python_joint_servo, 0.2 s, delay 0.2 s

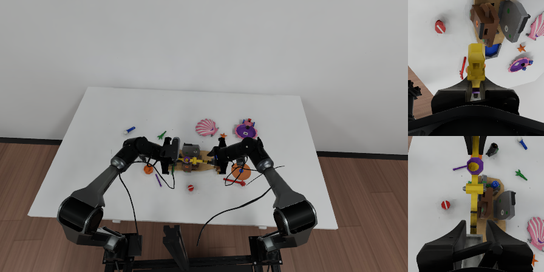R joints 20 85 -69 39 57 89, 299 -68 232, 20 60 -78, 96 2 27, 26. L joints -26 85 -68 -34 54 88, 295 64 235, 22 -57 -79, 96 -1 27, 10. Camera -156 -22 1053, 57 -2 -82, 1 -100 3
right.servo_j([0.354, 1.489, -1.201, 0.679, 0.996, 1.552])
right.gripper.move(0.026)
left.servo_j([-0.455, 1.485, -1.195, -0.598, 0.941, 1.535])
left.gripper.move(0.010)

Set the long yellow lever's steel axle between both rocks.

right.servo_j([0.384, 1.503, -1.183, 0.670, 0.947, 1.570])
left.servo_j([-0.455, 1.485, -1.198, -0.597, 0.941, 1.532])
left.gripper.move(0.000)
